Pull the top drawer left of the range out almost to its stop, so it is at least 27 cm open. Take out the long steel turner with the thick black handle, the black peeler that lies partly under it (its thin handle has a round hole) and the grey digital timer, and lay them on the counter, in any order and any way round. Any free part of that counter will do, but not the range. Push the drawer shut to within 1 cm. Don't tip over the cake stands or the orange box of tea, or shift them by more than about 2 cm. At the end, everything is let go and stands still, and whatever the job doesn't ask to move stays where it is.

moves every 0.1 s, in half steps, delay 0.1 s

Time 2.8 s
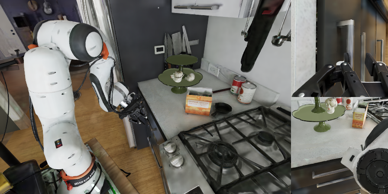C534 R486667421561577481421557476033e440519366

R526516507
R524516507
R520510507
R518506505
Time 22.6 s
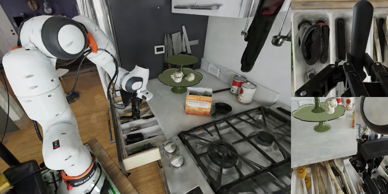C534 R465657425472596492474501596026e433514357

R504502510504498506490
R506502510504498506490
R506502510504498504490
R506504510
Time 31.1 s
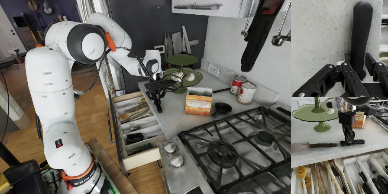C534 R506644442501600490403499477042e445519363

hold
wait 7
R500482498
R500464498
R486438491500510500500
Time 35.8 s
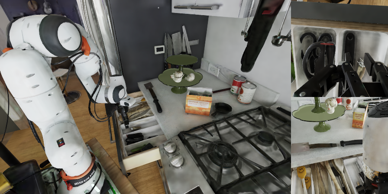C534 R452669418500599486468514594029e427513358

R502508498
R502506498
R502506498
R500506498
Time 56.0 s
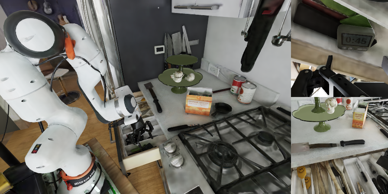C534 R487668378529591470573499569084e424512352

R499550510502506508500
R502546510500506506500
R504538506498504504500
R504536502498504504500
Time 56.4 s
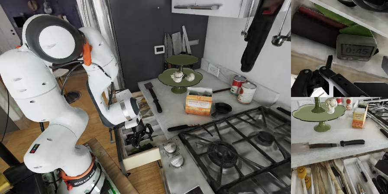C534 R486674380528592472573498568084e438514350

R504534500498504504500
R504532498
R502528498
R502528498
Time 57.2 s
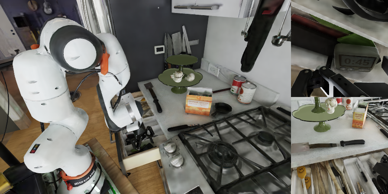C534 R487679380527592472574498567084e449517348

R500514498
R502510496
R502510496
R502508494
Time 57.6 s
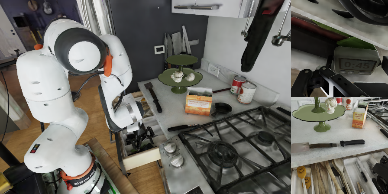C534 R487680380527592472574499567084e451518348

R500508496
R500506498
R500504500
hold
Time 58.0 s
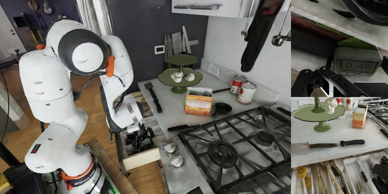C534 R487681380526592471574500567084e452519348

hold
hold
hold
hold
R500498498500500500460
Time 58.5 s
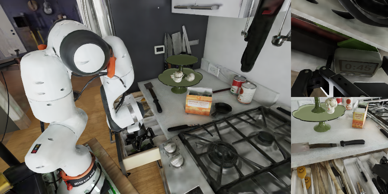C534 R487682380526592470574500567084e453519348

R500498498500500500460
R500498498500500500460
R500498498500500500460
R500498498500500500460
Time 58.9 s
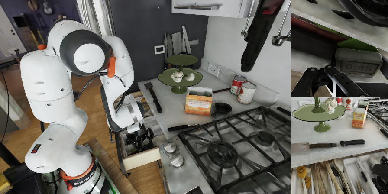C534 R487682380526592470574500567072e453519348

R500498498500500500460
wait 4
R500482498
R500466498
R500434498
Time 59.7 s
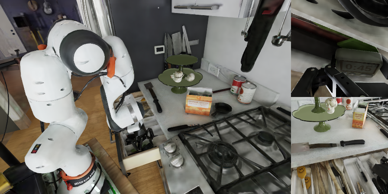C534 R487681380526592470575500566072e451518349

R498408498
R500402496500494498490
R503404490500492492490
R505432486498492490490
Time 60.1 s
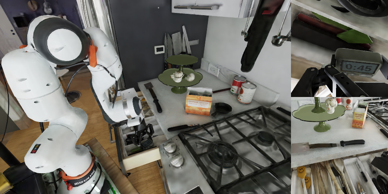C534 R486672381521593470577503564072e437514351

R503458488500492492490
R500478492500494494490
R496492498
R494498502
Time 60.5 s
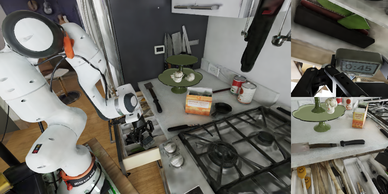C534 R488665379526591469576500566072e422511353

R494500506
R496500504
R496498504
hold
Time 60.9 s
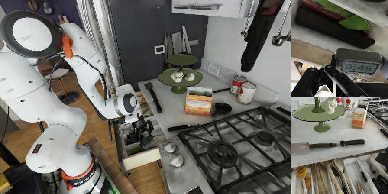C534 R487665379526592470575500566072e421511353

hold
hold
hold
hold
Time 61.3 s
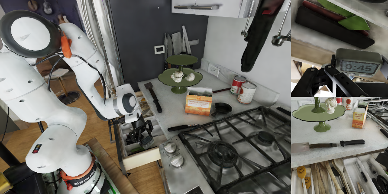C534 R487665380526592471574500567072e419511353

hold
R504482502
R510462503498500500490
R520420505
R530384503492500496490
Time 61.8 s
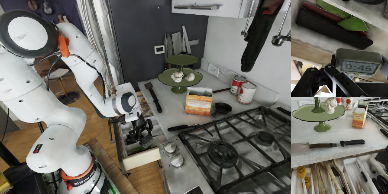C534 R487662381524593472575501566072e414511352

R540354504488498497490
R547338510488498495490
R555366521488500497490
R564402529490502499490
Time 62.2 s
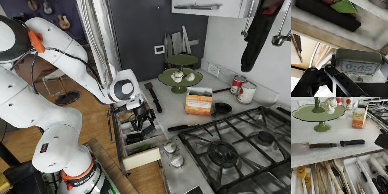C534 R494641384528591469574500568072e401512348

R568436535490502502490
R553468523490504508490
R563488527488504509490
R576502534488504509490
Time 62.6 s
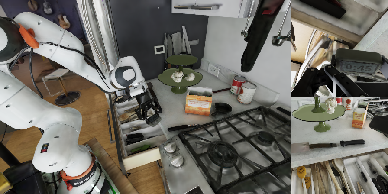C534 R500633389531590468573499568072e400512347

R586508544488504507490
R574512538490508506490
R576520542492510506490
R578524542492510504490
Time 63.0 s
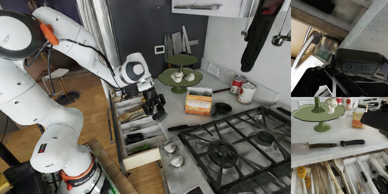C534 R510632396530589465572503569072e414511351

R578526542492510504490
R564524533494510504490
R551536521494510504490
R539542510494508502490
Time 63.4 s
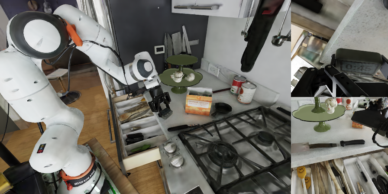C534 R517634402529589464572504569072e428512352

R530544501494508500490
R526540497494508500490
R522534495494508500490
R522530495496508498490
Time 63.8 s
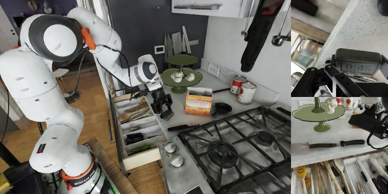C534 R518639403528589464572506569072e434513353

R520528495496508498490
R520528493496508498490
R520528493496508498490
R520526495496506498490
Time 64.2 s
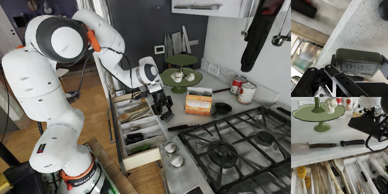C534 R519642403527589463573506568072e438514353

R520520495496506498490
R520516495496506498490
R520512495498506498490
R520510495498506498490
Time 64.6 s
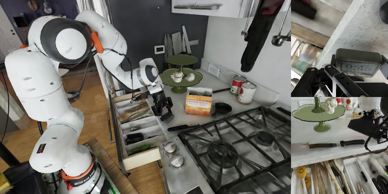C534 R519644403527589463572506569072e440515353

R518510493498506498490
R516510493496506498490
R512508491496506500490
R508504496
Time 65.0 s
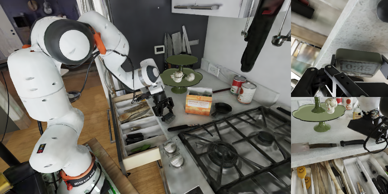C534 R520645402528588462574506567072e441515353

hold
hold
R496496500
R496496500
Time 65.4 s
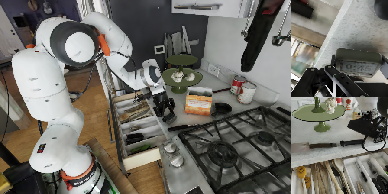C534 R522645402526588461575507566072e444516353

R496496498
R498496496
R500496496
R500496496
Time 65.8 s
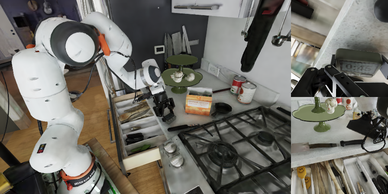C534 R521645402526588461575507566072e444516353

R498496496
R498496496
R498498498
R498498496
R498500496
R496500496
R496502498
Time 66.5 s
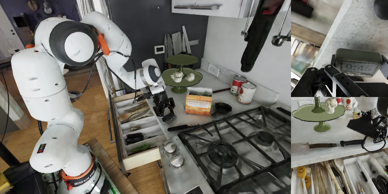C534 R521645402527588461575507566072e443516353

hold
hold
hold
hold
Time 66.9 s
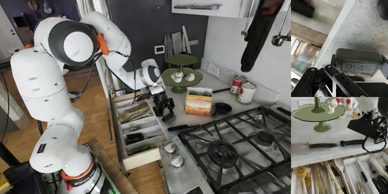C534 R521645402527588460575507566072e443516353

hold
R500500502502500500517
R500500502502500500517
R500500502502500500517
R500502502502500500512
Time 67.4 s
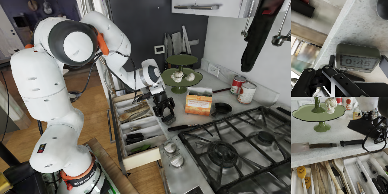C534 R521645402527588460575507566087e443516353

hold
R498504502
R498504502
hold
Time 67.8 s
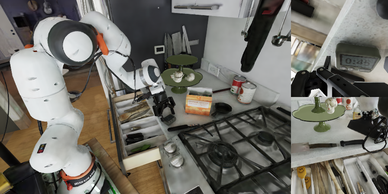C534 R521645402527588461575507566089e443516353

hold
hold
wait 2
R498480504
R494462506
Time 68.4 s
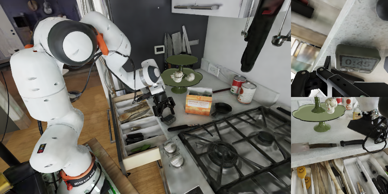C534 R521645402527588461575506566089e441515353

R475428515498494500500
R457402520496488500500
R431422515492478500500
R410454504488472501500
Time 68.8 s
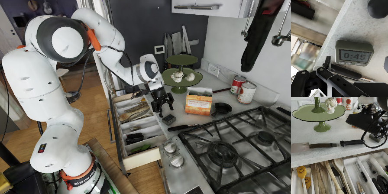C534 R517636407527589465573504568089e434513353

R396488493486468501500
R417504486488474501500
R423512488490472500500
R423514492490470500500
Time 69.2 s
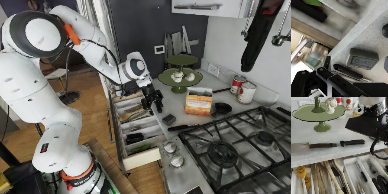C534 R505635407532588464565507575089e421511353

R416518496490468502500
R430514497492472502500
R428512498492472500487
R424512498492470500487
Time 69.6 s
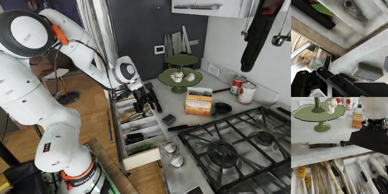C534 R492638407536587466554510583087e412511351

R414516500492466500489
R430510499492472500500
R430508495492472500490
R426508494492470500490
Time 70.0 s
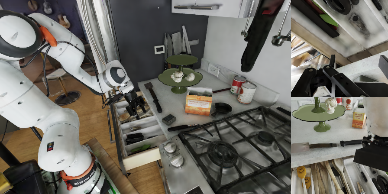C534 R482641407539587469545512589074e405511348

R416510494492468500493
R432508493492472498500
R429504490492472498484
R425504486492472498484
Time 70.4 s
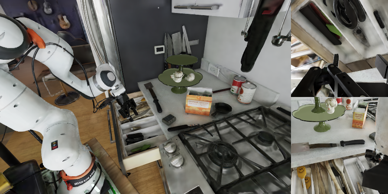C534 R470643407542586472534514593064e398512344

R415506486492470500487
R431502487492474498500
R429502486492474498500
R427502484492472498500
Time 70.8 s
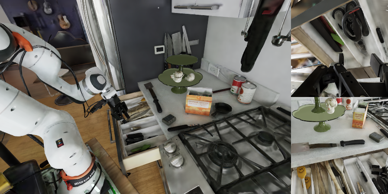C534 R457645405544586475523516596050e391514336

R415502482492470498500
R433500483492476498500
R431498481492474496488
R427498478490474497488
